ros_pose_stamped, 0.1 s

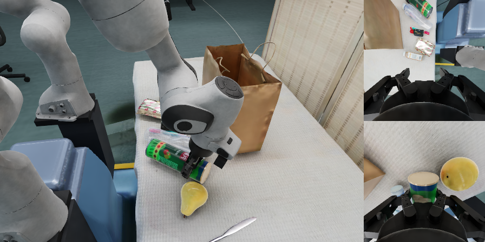R 423 -139 39, -19 15 -97, -62 -78 0, 63. L 332 255 315, 0 -1 -100, -100 -3 0, 85. Camera 330 -603 636, 10 75 -65, 99 -13 0
right_pose: {position: {x: 0.4235, y: -0.1386, z: 0.0394}, orientation: {x: -0.937, y: 0.326, z: 0.116, w: 0.039}}
right_gripper: {position: 0.0633}
left_pose: {position: {x: 0.3323, y: 0.2552, z: 0.3151}, orientation: {x: 0.716, y: -0.698, z: 0.002, w: 0.003}}
left_gripper: {position: 0.0849}

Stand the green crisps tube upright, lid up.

right_pose: {position: {x: 0.4222, y: -0.1380, z: 0.0805}, orientation: {x: -0.938, y: 0.333, z: 0.098, w: 0.028}}
right_gripper: {position: 0.0233}
